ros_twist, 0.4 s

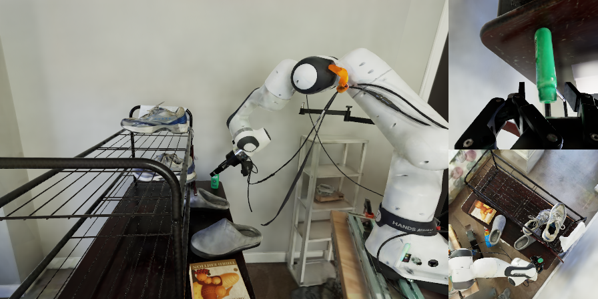R 694 -294 85, 73 2 -68, -3 100 0, 57. Camera 288 682 510, 33 -90 -27, -93 -36 5

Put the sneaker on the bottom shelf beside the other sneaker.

twist: {linear: {x: 0.000, y: -0.001, z: 0.001}, angular: {x: 0.00, y: 0.00, z: 0.00}}
gripper: {position: 0.056}
